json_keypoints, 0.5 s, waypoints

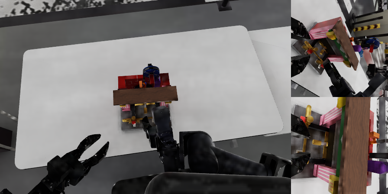R 346 -7 122, 67 7 -74, 5 -100 -5, 29. L 277 185 212, 57 -68 -45, -78 -63 -5, 32. Camera 141 58 925, 35 -7 -93, -19 -98 0
{"right": {"points": [265.2, -15.6, 210.8, 344.8, 17.2, 123.7, 347.0, -31.8, 121.2]}, "left": {"points": [207.7, 266.7, 266.2, 256.6, 168.9, 210.5, 296.7, 201.2, 212.9]}}

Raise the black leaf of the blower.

{"right": {"points": [275.0, 7.5, 186.3, 359.9, 28.4, 100.6, 357.4, -19.9, 100.0]}, "left": {"points": [207.1, 274.8, 266.1, 254.6, 176.0, 210.6, 295.2, 209.3, 211.0]}}
